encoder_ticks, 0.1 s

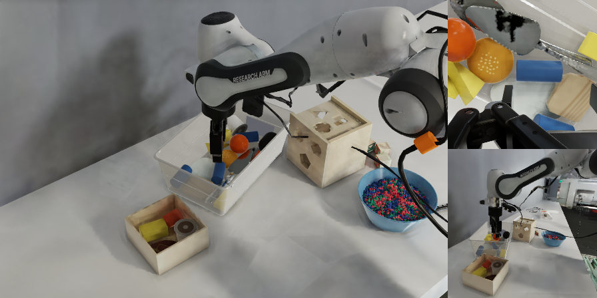R joints 12 26 -2 -95 1 121 -37, 662 114 100, 0 0 -100, -74 68 0, 73. Camera -175 748 993, 60 -47 -65, -61 -79 0
2182,2341,2022,966,2056,3425,1625,73

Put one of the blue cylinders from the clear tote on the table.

2182,2353,2021,966,2057,3438,1629,72
